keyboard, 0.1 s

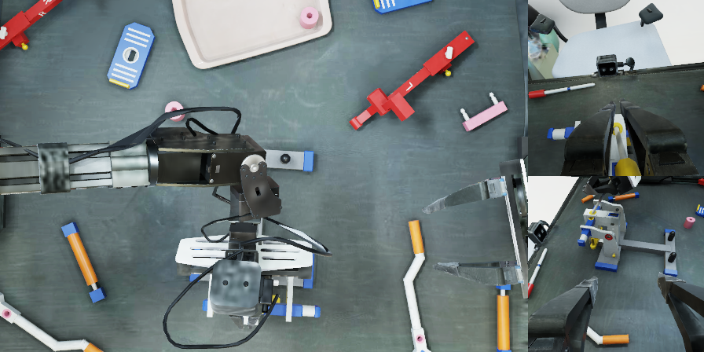R 215 686 -49, -91 39 -15, -16 1 99, 58. L -11 713 -149, -2 48 -88, -100 3 4, 3. Camera 871, 2 100 3, 100 -2 0

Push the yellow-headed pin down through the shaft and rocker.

L> i1 x1
